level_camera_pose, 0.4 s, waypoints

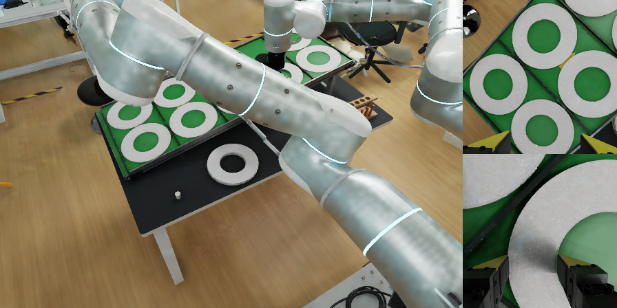R 186 813 1085, 10 99 6, 25 -8 96, 49. L -311 612 936, 1 100 0, 96 -1 -28, 59. Camera 958, -1 76 65, 100 1 0
R547703521510599506525492596049 L422653484501600500596499472059

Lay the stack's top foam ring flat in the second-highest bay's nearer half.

R547704521510599507525491596064
